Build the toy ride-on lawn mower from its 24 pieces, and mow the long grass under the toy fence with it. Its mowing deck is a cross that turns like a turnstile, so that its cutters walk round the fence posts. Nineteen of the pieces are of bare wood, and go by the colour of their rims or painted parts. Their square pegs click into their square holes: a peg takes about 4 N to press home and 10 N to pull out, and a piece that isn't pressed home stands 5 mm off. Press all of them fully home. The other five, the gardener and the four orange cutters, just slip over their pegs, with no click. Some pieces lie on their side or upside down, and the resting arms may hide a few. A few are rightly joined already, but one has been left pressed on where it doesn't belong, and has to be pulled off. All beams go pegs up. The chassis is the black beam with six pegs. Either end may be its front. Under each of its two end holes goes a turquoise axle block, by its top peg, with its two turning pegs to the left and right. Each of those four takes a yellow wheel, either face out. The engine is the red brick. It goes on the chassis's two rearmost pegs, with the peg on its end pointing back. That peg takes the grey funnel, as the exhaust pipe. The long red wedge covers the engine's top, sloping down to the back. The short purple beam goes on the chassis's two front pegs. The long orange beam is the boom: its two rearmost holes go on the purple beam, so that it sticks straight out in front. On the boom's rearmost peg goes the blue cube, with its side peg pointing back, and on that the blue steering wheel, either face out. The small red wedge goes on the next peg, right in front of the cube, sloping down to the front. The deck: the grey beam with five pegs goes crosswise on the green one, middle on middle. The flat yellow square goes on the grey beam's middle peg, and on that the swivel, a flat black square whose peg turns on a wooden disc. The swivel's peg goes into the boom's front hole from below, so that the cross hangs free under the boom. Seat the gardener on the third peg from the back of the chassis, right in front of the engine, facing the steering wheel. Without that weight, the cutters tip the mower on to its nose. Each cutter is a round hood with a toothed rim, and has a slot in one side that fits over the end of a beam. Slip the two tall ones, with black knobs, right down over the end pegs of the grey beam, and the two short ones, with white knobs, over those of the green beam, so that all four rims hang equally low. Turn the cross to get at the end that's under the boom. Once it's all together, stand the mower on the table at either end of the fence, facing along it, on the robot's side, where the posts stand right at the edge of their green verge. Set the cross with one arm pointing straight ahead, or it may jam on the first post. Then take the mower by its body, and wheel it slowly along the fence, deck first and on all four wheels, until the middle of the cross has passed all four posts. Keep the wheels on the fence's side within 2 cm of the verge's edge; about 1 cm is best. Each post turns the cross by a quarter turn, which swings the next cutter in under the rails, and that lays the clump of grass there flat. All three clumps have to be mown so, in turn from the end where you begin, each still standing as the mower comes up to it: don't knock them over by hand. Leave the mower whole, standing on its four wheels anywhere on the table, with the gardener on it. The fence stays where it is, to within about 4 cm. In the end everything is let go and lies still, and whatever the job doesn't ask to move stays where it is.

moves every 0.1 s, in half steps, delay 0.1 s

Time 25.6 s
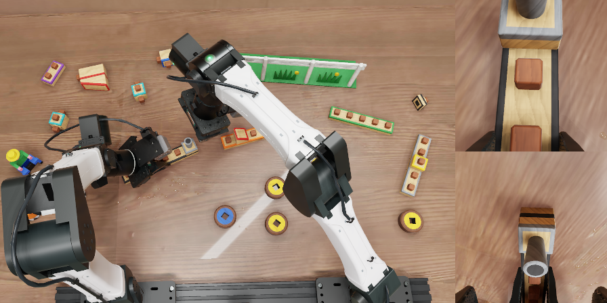C570 R483699334476597492544503410059 L462722325563571530543500410031

R485524488493500498500
R489530487493500498500
R487536487493500498500
R489536487492500496500
R490530484492498496500
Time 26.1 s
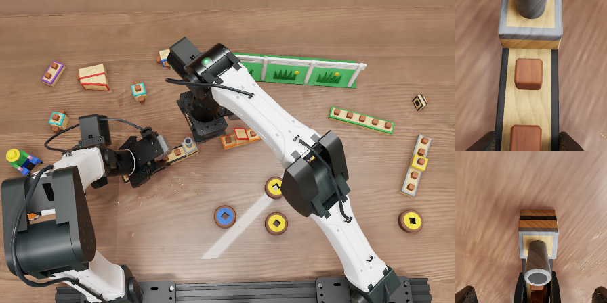C570 R481701334476597492543503410059 L462722325563571530543500410031

R492528488493498498500
R494524487493498498500
R494522487493498498500
R494522489493498498500
R496522489495498498500
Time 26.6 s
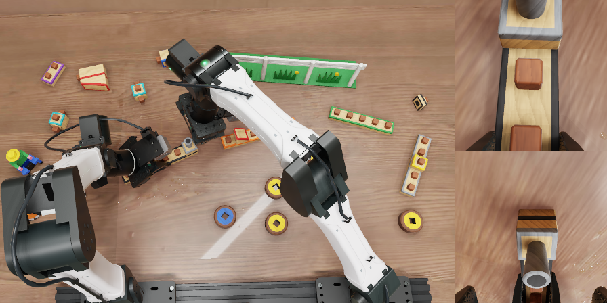C570 R481702334476597491543502410059 L462722325563571530543500410031

R496518489495498498500
R496510493
R497504497
hold
R499494503
